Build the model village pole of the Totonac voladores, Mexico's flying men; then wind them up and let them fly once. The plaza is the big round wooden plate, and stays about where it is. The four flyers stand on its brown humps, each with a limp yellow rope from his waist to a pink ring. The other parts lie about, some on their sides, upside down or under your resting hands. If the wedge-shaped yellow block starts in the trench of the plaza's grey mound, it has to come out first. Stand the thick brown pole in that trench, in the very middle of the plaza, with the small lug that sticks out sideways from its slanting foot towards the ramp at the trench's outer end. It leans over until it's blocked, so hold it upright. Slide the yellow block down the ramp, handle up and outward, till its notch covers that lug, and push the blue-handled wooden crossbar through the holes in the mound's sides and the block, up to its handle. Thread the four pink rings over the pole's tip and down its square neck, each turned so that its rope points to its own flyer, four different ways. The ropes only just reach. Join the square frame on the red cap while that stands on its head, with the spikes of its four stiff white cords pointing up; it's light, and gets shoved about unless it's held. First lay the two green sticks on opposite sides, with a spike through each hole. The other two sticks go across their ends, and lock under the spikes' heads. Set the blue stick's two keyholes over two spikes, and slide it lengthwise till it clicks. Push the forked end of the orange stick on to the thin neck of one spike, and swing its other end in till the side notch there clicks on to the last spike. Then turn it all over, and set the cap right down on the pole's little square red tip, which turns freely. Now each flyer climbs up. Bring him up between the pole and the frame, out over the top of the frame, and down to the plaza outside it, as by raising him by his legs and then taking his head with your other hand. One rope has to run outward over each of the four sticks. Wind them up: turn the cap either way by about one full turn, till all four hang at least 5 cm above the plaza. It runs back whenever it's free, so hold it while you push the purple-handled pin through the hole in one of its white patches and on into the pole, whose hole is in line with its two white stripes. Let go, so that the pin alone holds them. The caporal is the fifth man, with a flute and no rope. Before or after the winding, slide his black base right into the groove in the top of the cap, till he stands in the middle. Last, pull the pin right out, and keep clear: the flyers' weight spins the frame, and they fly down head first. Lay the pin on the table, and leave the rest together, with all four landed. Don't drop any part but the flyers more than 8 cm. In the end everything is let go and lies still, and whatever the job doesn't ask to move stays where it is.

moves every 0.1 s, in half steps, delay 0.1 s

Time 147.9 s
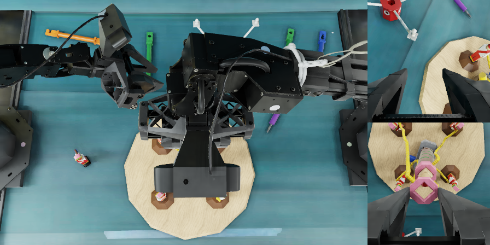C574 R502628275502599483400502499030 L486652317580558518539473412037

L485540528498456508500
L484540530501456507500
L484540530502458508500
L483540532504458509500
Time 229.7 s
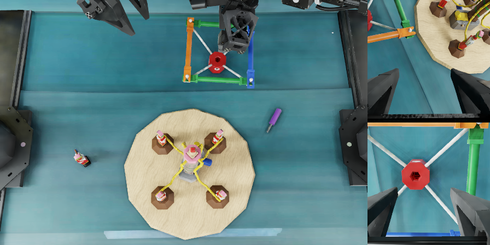C574 R520668347477597498506503600057 L476639339561561449464463414056

R494510494500500484500 L474472506471460495500
R494512494501500482500 L472474505471462495500
R495522493501500478500 L472474505469462495500
R494528490501498473500 L471474507469462495500
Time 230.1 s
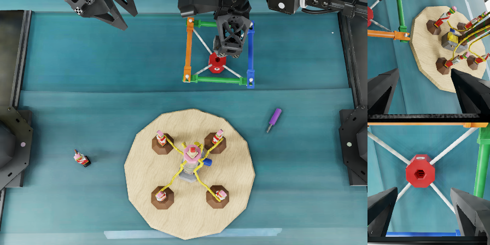C574 R520670345488599497506504600057 L472634339573551454483448416056

R495544493499498477500 L473474508470462493505
R496548495500498484500 L476476507470464493505
R496536503502500492500 L481484506478474495500
R497516505 L480484507479474493500
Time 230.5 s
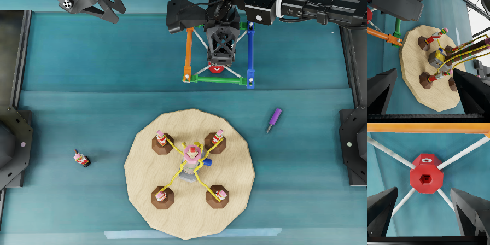C574 R520678343501600495506504600057 L468630339582542462498434425060

R496502507 L477482508474470493500
R497496505 L475480509472468494500
R497496505 L476482510474470493500
R496496503 L480488507479476493500
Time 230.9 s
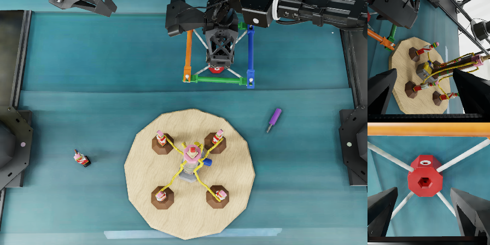C574 R520679343502600496506504600057 L465627340589534470507424435060

R496496503 L487492507487484495500
L486494509486484497500
L486494509484482496500
L484494509484480496500
